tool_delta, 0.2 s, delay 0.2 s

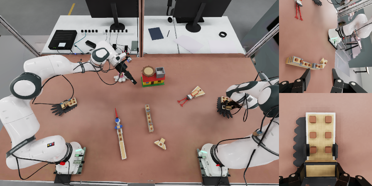R 762 1003 355, 1 100 -1, 97 -1 -25, 63. L -40 745 451, 65 46 -60, 11 -85 -52, 46. Camera 1046, -1 90 44, 100 1 0

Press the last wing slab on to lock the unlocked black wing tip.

R502500501501500501461 L500500500500500500501
